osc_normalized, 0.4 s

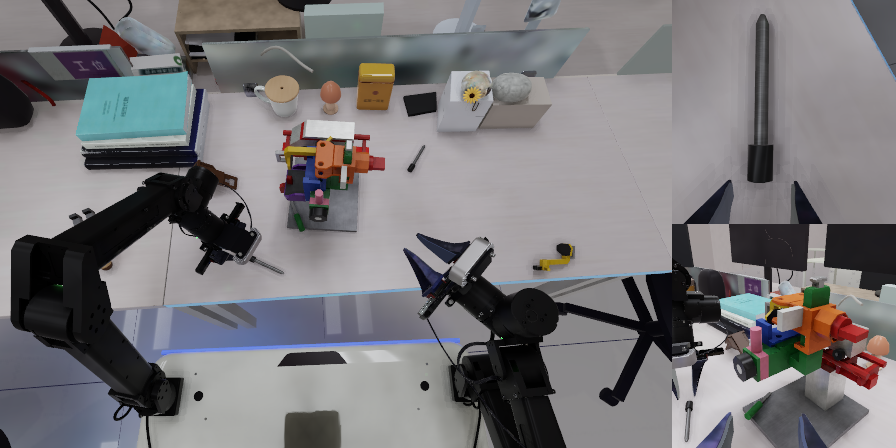R 219 -177 246, 70 71 1, 71 -70 -3, 34. L 287 165 34, -20 -41 -89, -89 46 -1, 30. Camera 32 -29 793, 39 -3 -92, -4 -100 1

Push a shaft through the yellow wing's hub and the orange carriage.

[0.000, 0.000, 0.000, 0.000, 0.000, 0.000, 0.21, -0.017, -0.030, -0.061, 0.000, 0.000, 0.000, 0.32]
